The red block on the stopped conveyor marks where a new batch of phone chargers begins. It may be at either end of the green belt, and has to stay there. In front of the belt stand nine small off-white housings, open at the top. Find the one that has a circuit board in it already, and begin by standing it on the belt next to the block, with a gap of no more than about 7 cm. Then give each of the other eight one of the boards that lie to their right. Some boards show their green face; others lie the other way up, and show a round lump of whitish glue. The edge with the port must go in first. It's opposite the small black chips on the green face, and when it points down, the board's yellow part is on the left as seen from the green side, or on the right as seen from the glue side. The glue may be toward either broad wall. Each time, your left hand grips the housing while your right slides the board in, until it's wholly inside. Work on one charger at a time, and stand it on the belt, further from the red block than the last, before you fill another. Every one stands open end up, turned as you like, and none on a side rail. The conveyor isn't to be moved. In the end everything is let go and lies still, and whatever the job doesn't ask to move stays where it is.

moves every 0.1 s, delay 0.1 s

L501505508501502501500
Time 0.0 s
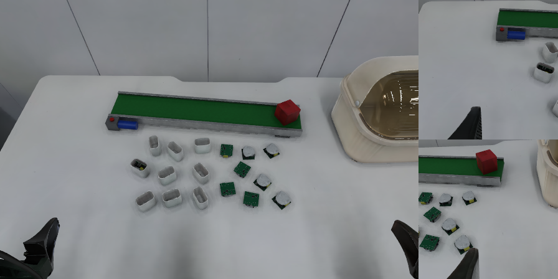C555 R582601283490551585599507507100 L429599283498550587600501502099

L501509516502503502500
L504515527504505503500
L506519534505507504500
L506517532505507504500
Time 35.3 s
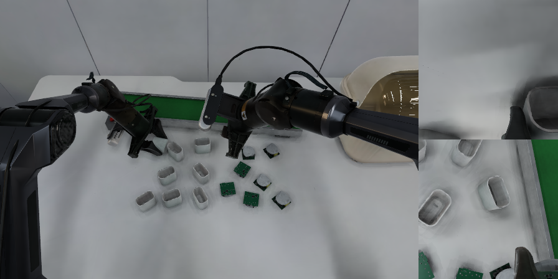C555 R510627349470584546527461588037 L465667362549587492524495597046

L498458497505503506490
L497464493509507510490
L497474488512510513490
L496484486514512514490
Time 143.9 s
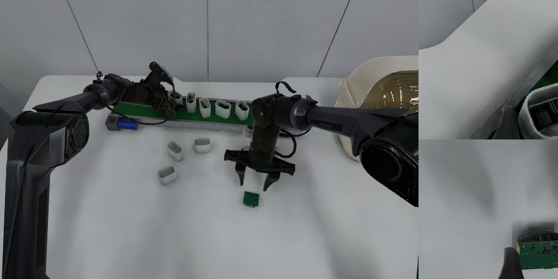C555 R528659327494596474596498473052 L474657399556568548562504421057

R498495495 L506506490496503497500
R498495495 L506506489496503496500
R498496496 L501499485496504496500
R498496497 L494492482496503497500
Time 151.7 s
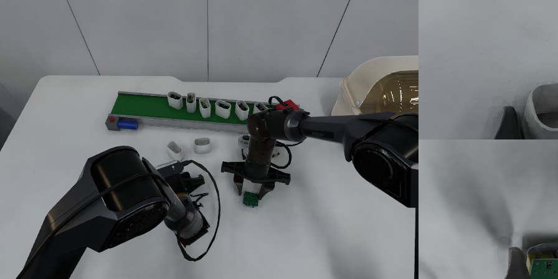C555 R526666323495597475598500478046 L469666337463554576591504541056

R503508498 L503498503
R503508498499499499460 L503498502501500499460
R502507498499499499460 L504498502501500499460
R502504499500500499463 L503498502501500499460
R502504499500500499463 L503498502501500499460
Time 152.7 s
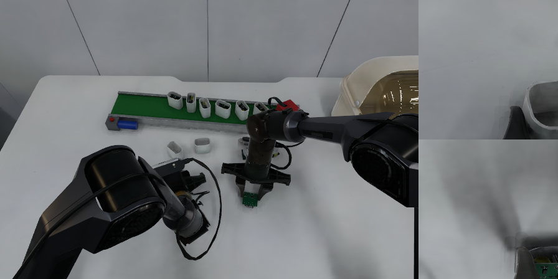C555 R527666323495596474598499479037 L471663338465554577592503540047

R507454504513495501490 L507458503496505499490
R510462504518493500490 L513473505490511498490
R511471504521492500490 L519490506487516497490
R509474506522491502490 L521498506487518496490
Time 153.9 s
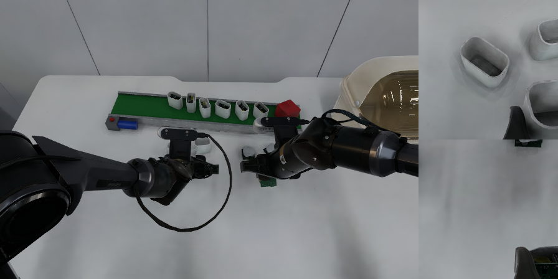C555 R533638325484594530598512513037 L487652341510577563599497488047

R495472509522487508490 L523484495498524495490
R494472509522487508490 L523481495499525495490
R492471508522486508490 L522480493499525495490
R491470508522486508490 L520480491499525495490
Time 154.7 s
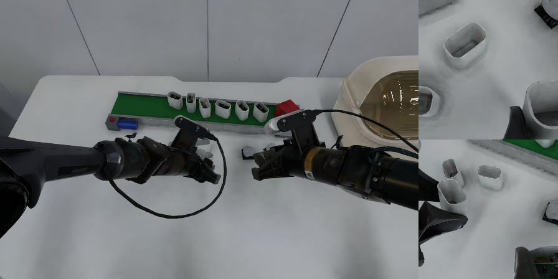C555 R528623328456569558587515548037 L497646335544579542579488440047

R484468497519484509490 L513472486504524494490
R483468495519483509490 L512472485504525494490
R481468492519482508490 L510471483505525494490
R480467490518482509490 L508471482505525494490
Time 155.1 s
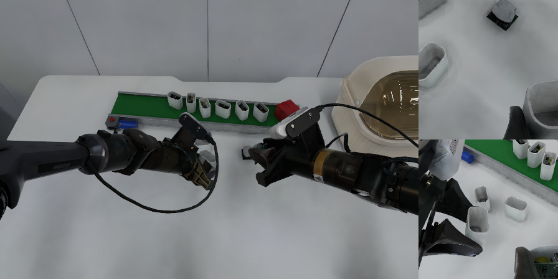C555 R524615327440554559575512565037 L500640330557576530560485422047

R478467488517481508490 L505471480506525494490
R477468487517480508490 L503471479506524493490
R476469487515480508490 L501471477506524493490
R475470486514479508490 L500471476506525493490
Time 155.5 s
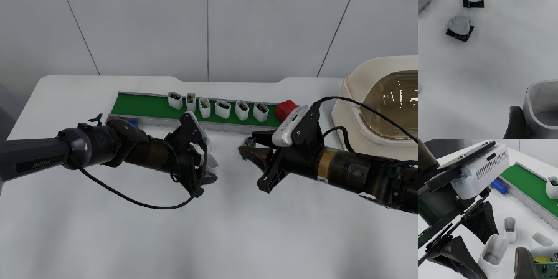C555 R517606323425538553559505580037 L500633323568572516537486408047

R474473488513478507490 L497472474506525493490
R473473490512478507490 L496472473506525493490
R474475491511478507490 L495472474506523493490
R475478491510477507490 L494473475506522493490
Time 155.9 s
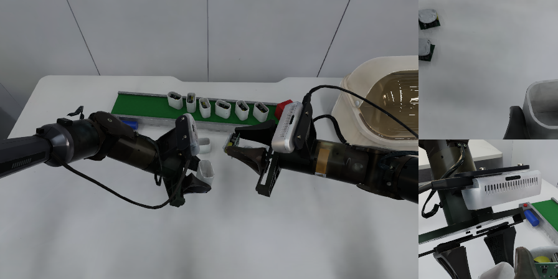C555 R509599319411526538539497592037 L498627314574567500511488401047

R478483489509477506490 L494476479506518494490
R480486487508476505490 L495479483505515494490
R484494484506481504490 L498484491504509496490
R487501484504487504490 L501488496503505497490
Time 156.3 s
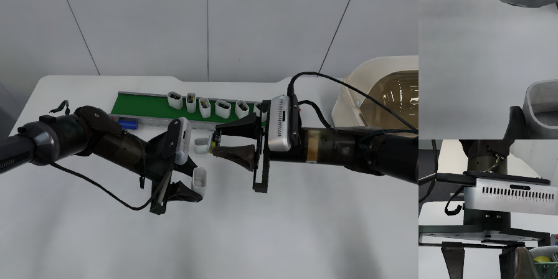C555 R501595316403518517515490598037 L496622307576564489492492401047

R490504486503491503490 L503490499502502497490
R492504489503494502490 L503490501502502497490
R495502491501496502490 L503490500502502497490
R496502492500497502490 L503490501502501497490
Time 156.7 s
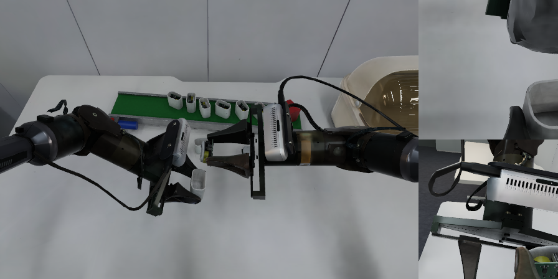C555 R499597312402517508506487599037 L495622307576564487490492401047

R496502493500498502490 L503491501502501497490
R495503493 L503491501502501498490
R495504493 L504491501502501498490
R496504494 L504491501502501497490
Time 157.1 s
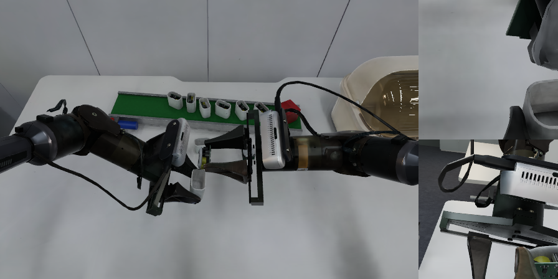C555 R498599310402516507504486599037 L495622307576564487490492401047

R497502496 L503491501502501497490
R498499498 L503491501
R499498499 L504491501
R499498499 L504491501
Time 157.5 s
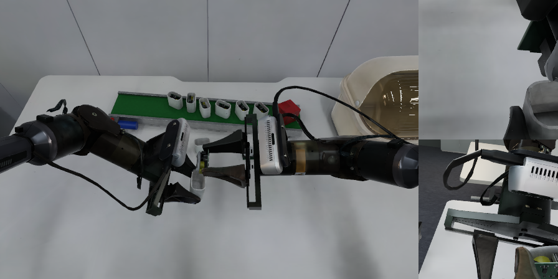C555 R497600309402516506504486599037 L495622307576564487489493401047

R499498499 L504491501
R499498499 L504491501
R499498499 L504491501
R499498499 L503491500
L502493500
L502496500
L501498500
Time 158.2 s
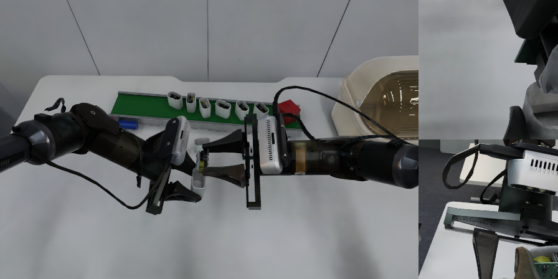C555 R497599309401515506504487599037 L496620307577563488489494401047

L501498500
L501498500
L501498500
L501498501
L501498501
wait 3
R500502498
R500504497500501501490
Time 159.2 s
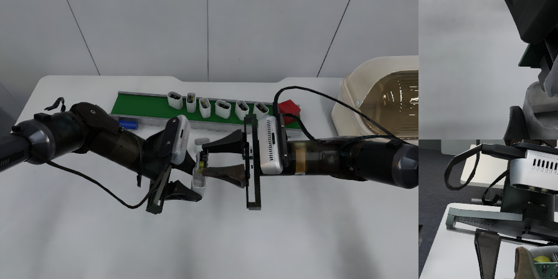C555 R497599309401515506504487599037 L496619307577563488489494401047

R500506495
R500506495500501502490
R500504497
R500502498
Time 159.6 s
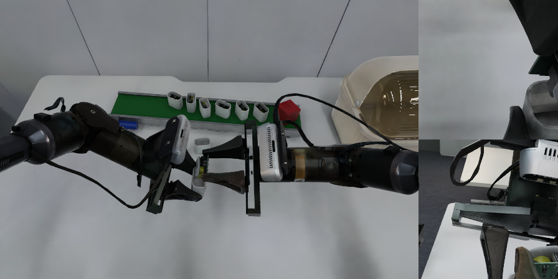C555 R497601307401514507505487599037 L496619307577562488489494401047

R500502498
R499501498
hold
hold
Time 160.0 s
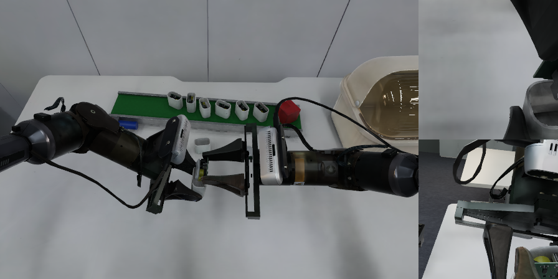C555 R497602307401513507505487599037 L496619307577562488489494401047

hold
hold
R500501499500501501490
R500502499
R500503498
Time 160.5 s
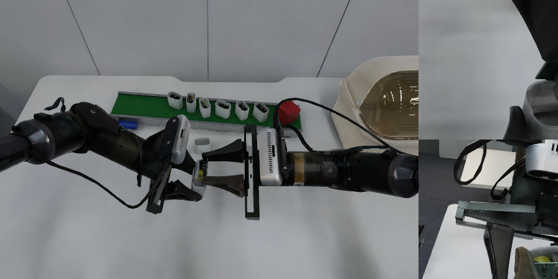C555 R497602306401513507506487599037 L496619307577562488489494401047

R499503498
R499504498
R499506497498499500490
R499507499493499501490
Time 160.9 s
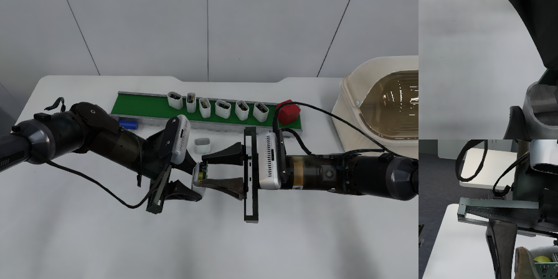C555 R496603306401513508506487599037 L496619307577562488489494401047

R499507501489498501490
R499506502489498501490
R499507503489498500490
R499507503491497500490
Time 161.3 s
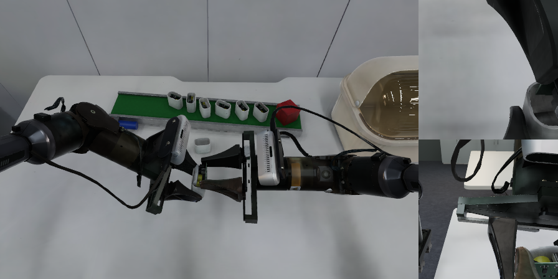C555 R496605306401512506506498600037 L496619307577562487488494401047

R499506503493497500490
R500503501496498500490
hold
hold
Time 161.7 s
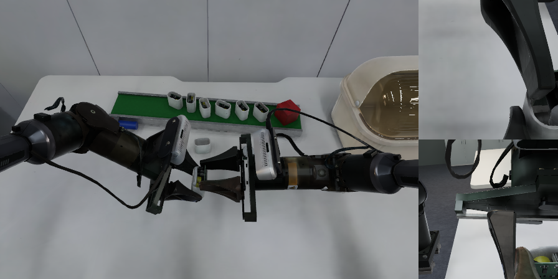C555 R496608306401512504504505600037 L496619307577562487488494401047

hold
R500499501500499500514
R500498501500499500509
R507492501500499500506 L498502510499497501490
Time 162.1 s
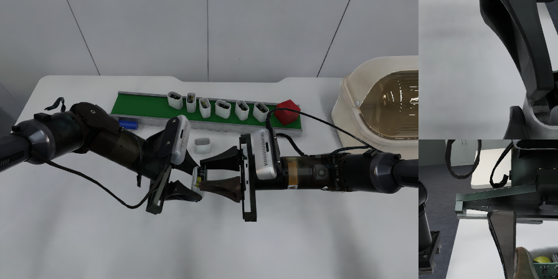C555 R495608306401512503504506600042 L496619307577562487488494401047

R515487501 L496504520498494501490
R518485505499503499500 L492507532497491501490
R518486507497506498500 L489511538496489501490
R516490508496508497500 L489511537497489500490
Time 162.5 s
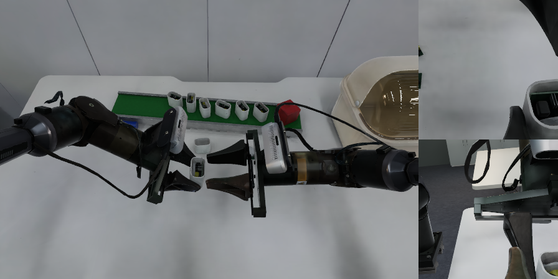C555 R499604307401512503504507600046 L494620314578562491494493400047

R512499511493510496500 L488512538497489500490
R509506514492512495500 L487512539497490500490
R507509516490513494500 L486512541497489500490
R505506513493510496500 L490509528497492500490
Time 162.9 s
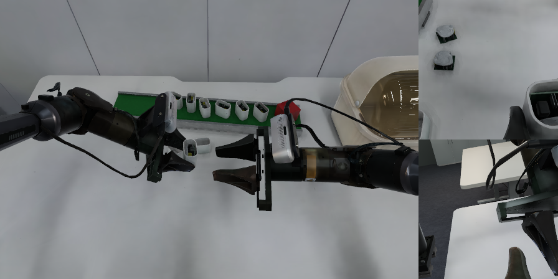C555 R502603310402516512514514598046 L490623327578562499506491401047

R505506513493511497507 L490509527497493500490
R504507512492511497507 L488511531498492500490
R505508513491513496500 L485512537498491499490
R504506510493510497500 L488510526498493499490
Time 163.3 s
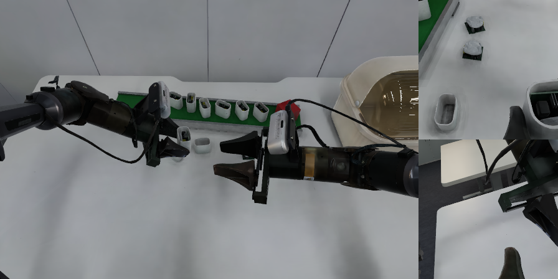C555 R503606315405522521525521594051 L486626337578562505515489402047

R505506509492510497500 L488510527498493500490
R506508510491511497500 L487511531498493500490
R507509512490513497500 L485513537499492499490
R506507509493510498500 L488510526499494500490
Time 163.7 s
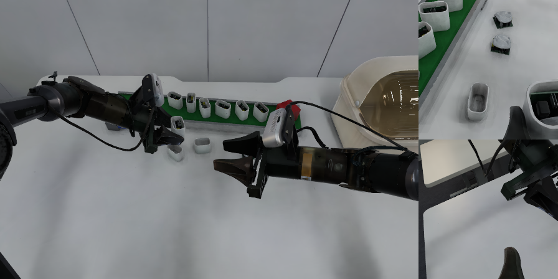C555 R504608318408527528536528589052 L482628347578561511523489403047

R506507510493510498500 L488510526499494500490
R507507511492511497500 L487511531500493499490
R508509513490513497500 L485513537500492499490
R507505510493510498500 L488511527500494499490
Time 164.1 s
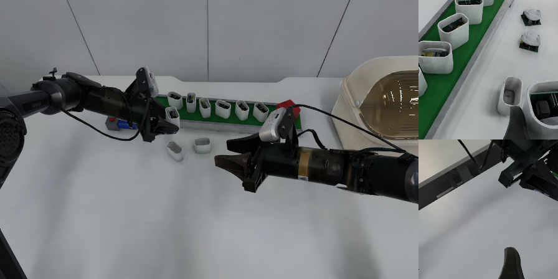C555 R506611321412533535546534582052 L478631357578560517529489405047

R507504511493510498500 L487511527500494500490
R506504512493511498500 L487511530500494499490
R507504515491513498500 L484513537501493499490
R506501513494510499500 L487510526500495499490
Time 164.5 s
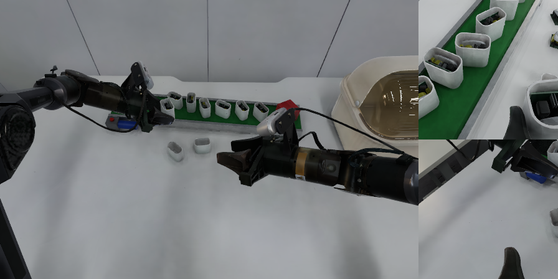C555 R508614324418539541555540573052 L474635368577560523536490407047

R506502513494510499500 L487511527501495500490
R506503513493511499500 L487511530502494499490
R508506516491513499500 L485513536503493499490
R506505512493510499500 L487510526501495499490
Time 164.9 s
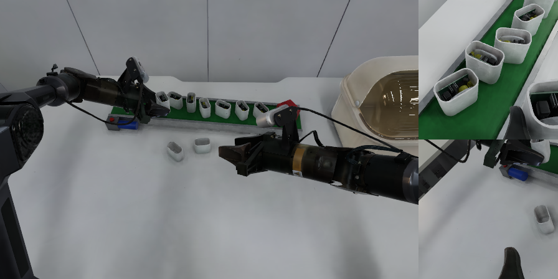C555 R509615328423543547563545563052 L469638378576558529541492409047

R506506512492510499500 L487510527502495500490
R506508513491511498500 L487511531503495499490
R507509515490513498500 L485513535504495499490
R509511516488515499500 L483517537504494499490
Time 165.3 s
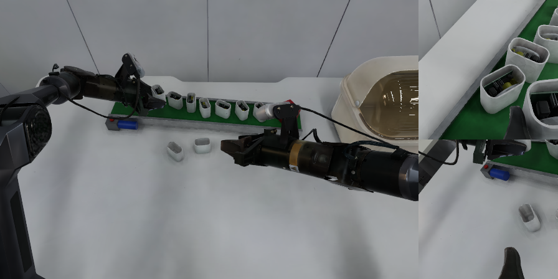C555 R511617332429548552570549552052 L465641388575556535546495411047

R510513517487516499500 L483519537504493499490
R508510514489513499500 L487516528503494499490
R509511514489514499500 L494521518502496499490
R509512514487516499500 L501527510
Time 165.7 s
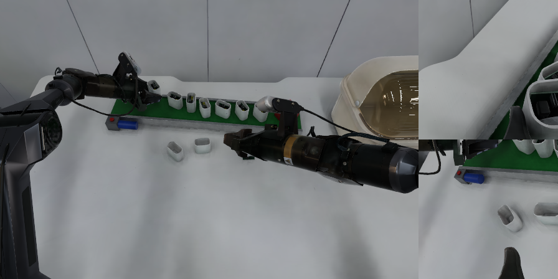C555 R514621337438555556577554533052 L460647399573554542551499414047

R510514515485519499500 L505529505
R510515515484520499500 L506529502
R510516513484520499500 L506522500
R509516511484520499500 L507515500
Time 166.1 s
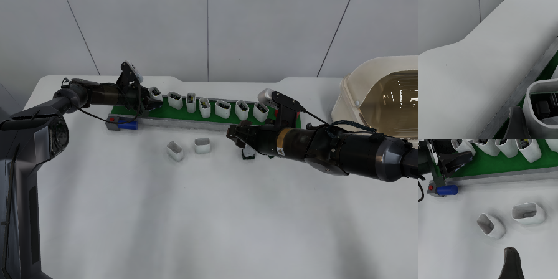C555 R516625342449564557582557509052 L460656400572553544553498415047

R509516510484520499500 L506509499
R510516510485519499500 L504506499
R510515509485518499500 L503504498501500501514
R509515507484519500500 L503504498500500501509
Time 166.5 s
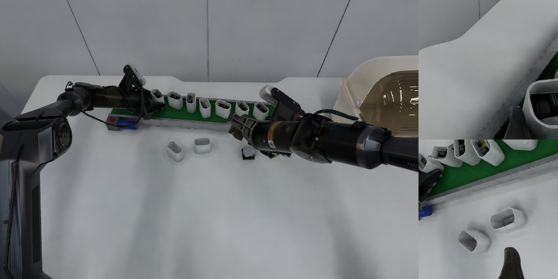C555 R519630346462574556581556481052 L461658401572553545553499415047

R509515506483520500500 L497497495500500501506
R509515505483520500500 L491489491
R509515504484519500500 L485479484498499502500
R509514504485518500500 L482472479497498503500
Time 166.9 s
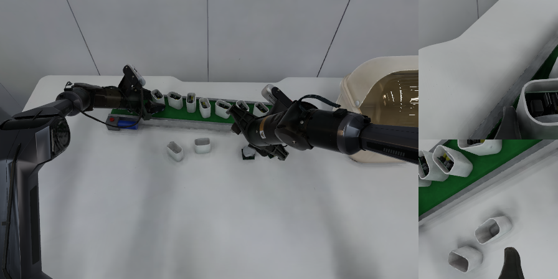C555 R520635349472583549574551456052 L460656399572553545554498416055

R508510503488514500500 L484475481497498503500
R509510503488515500500 L494480475493495506500
R509511503487516501500 L503484467489492509500
R508509502489513500500 L504490472490492509500
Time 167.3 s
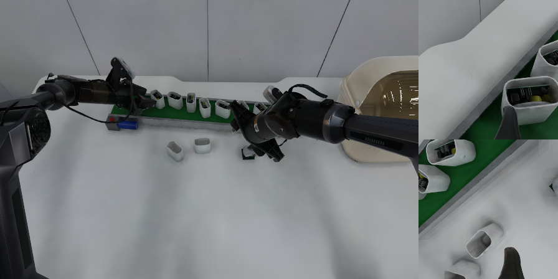C555 R521638350479588542565545439052 L456646393567558546558497419055

R508509502489513500500 L508491469492491509507
R507509503488514500500 L507492465492490510507
R507509502489514501500 L505494466493490510500
R508509502488514501500 L504495464494489510500
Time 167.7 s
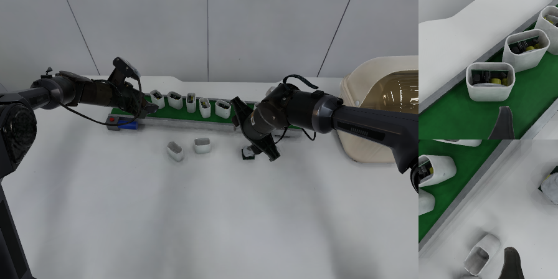C555 R522641352484592535555538425052 L458642383557568547567495426061

R508510503487515501500 L503497461495487511500
R507508502488513501500 L502499464496488510500
R507509502488514501500 L501501463498487510500
R507510503487515501500 L500503461500486511500
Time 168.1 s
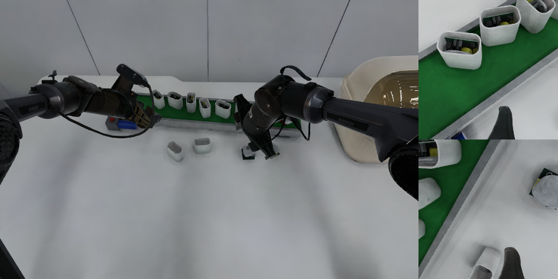C555 R523644354487595527542530414052 L460639371543576549576498435061

R507508502489513501500 L499503466501487510500
R507509501487514501500 L502503467506487508500
R507511501485516502500 L505502465511486507500
R507508500488513501500 L504501474510490506500
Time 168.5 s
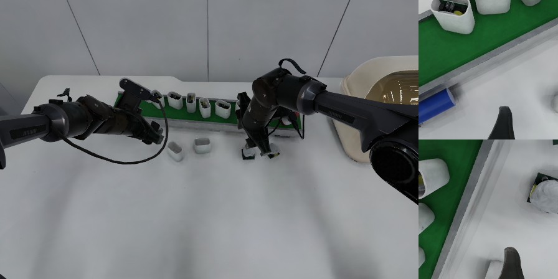C555 R524647357488597519528521406052 L462639358528578556585507448061

R506509499487514502500 L501502482509490504500
R505505498490509501500 L504500490510493499500
R505507498488511501500 L508502487514492496500
R504512498486512502500 L518511488516494490500
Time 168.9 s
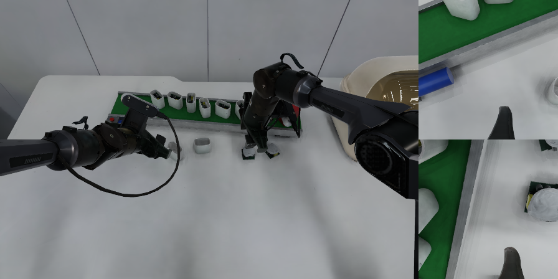C555 R526650358488599510514512402052 L463640352518573566590515459061

R504515497485513502500 L524517492516496486500
R504512496488510501500 L519515497511497487500
R503510495492506500500 L516515499507499489500
R502508495496503500500 L515514499505501491500
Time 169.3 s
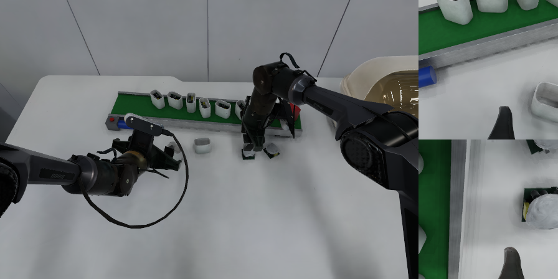C555 R526655359487599500502500400052 L468645350520561577594509468061

R500508495497501500500 L514515499504502492500
R500507496 L514514497503503494500
R501508495 L512512497502503495500
R501505495 L509510498501503497500
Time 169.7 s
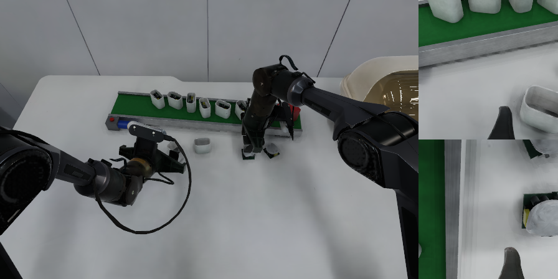C555 R526657359487599499501499400052 L471650350524556579595502469061

R501503494 L506509499
R501502494 L505509501
R502502494 L505508502
R502502494 L505506504
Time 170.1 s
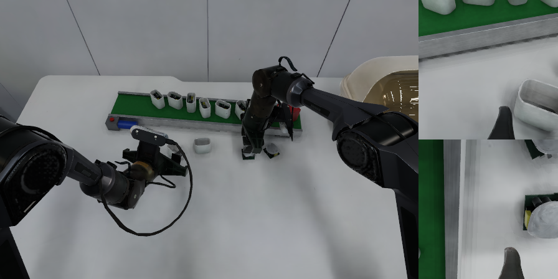C555 R526658359487599499501499400052 L473653350526556578595501468061

R501502494 L505503503
R501501494 L504501502
R501501495 L504500500
R501501495 L504499500
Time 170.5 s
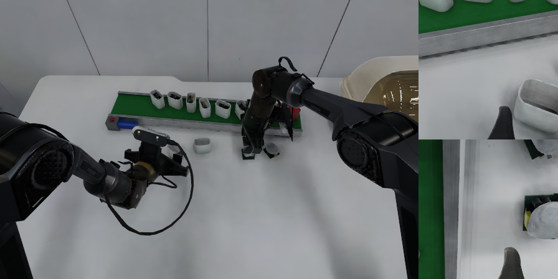C555 R526658359487599499501499400052 L473655351526556578595501468061

R502501495 L503499500
R501501495 L503499500
R501501495 L503500500
R501501495 L503500500
R501501495 L503499500
R501501495 L503499500
R501501495 L504500500
R501500495 L503500500
R501500495 L503499500
R501500496 L503499500
R501500496 L504500500
R501500496 L504500500
R501500497 L503499500
R501500497 L503499500
R501500497 L503500500
R501500497 L503499500
R501500497 L503499500
R502500497 L503499500
R502500497 L503499500
R501507496499499499500 L505507504
R501514495500498500500 L506516507502501500500
R499521496 L508524512
R497526498501497500500 L508527515502499499500
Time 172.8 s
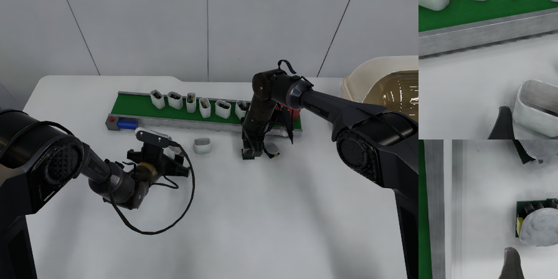C555 R527661357487599497501497400052 L474658353527555579594501467061

R496522500501497500500 L507521514
R496517499 L505516510
R497510499 L504508506
R497506499 L502504503
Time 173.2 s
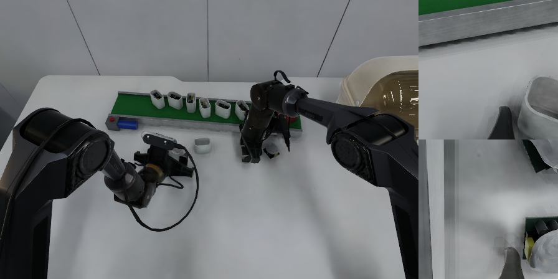C555 R526668357487599498502498400052 L476665357526555580595501468061

R497503499 L501502502
R497502498
R497501498501499501493 L501500500500500500493
R498501498501499500493 L501500500500500500493
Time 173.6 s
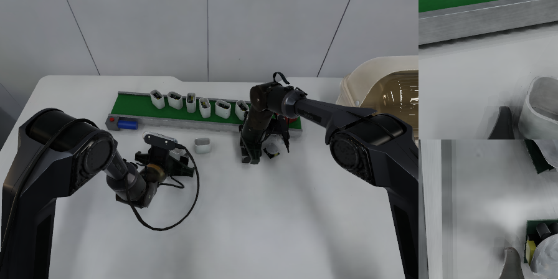C555 R526668357487599497502498400050 L476666357526554580595501468060

R498500499
R498499500
R498498500
R498498500
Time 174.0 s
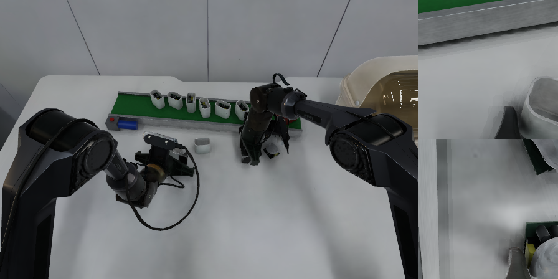C555 R526669357487599498502498400046 L476666357526554580595501468055

R498498500501498500460 L501500500500501500460
R498498500501498500460 L500500500500501500460
R498499500501499500463 L500500500500500500460
R498498500501499500463 L500500500500500500460
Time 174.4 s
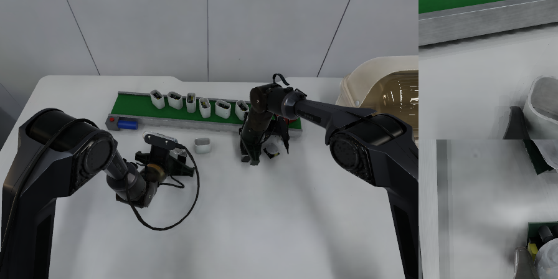C555 R526669357487599498502498400038 L476666357526554580595501468047

R498498500501499500463 L500500500500500500460
R498489500
R498479500
R496466498500498502490 L500493500
R494454496500499504490 L500486501
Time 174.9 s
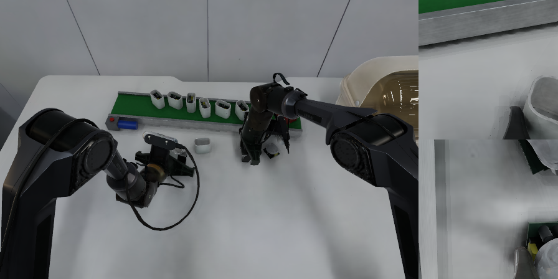C555 R526667356487599497502497400038 L476666357526554580595501468047

R494453496500499505490 L499483501
R488451485498499511490 L499469500
R483449475496499517490 L498456499
R480449467494500521490 L503450486501504500490
